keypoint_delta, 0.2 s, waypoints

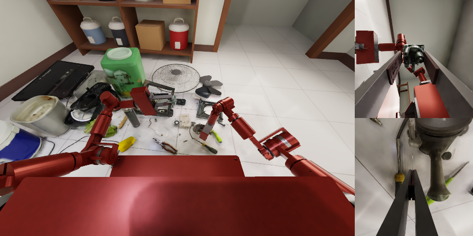R 194 717 360, 0 100 1, 55 0 83, 0. L -33 396 395, 98 -20 -6, -20 -98 1, 38. Base. Camera 780, 0 81 59, 100 0 0

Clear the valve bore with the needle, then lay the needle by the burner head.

R501533499502499502497499495 L500500500507538500492463500 B500500500
